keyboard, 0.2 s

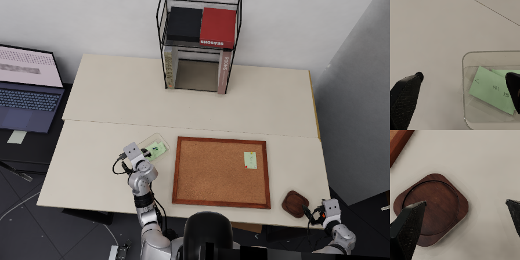R 478 1033 212, -18 59 79, 97 0 23, 81. L -232 1001 391, -49 63 61, 79 2 62, 81. Camera 1098, 1 89 46, 100 -2 0

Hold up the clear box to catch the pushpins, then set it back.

R> f1 L> r1
